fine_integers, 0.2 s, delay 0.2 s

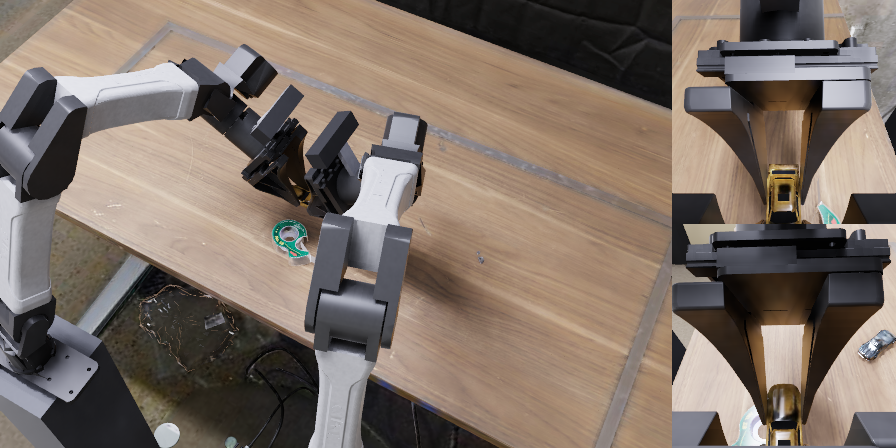R 385 -19 98, 0 85 -53, 100 0 -1, 25. L 387 18 104, 1 -85 -53, -100 0 -1, 24. Camera -227 -387 1080, 50 27 -82, 48 -88 0
38521,-1902,9793,-16120,-15956,-8831,2531,38743,1815,10430,16053,-16126,9088,2450

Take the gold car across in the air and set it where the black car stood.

38680,-2029,10085,-16086,-16079,-8995,0,38459,1758,10542,16024,-16054,9025,5224
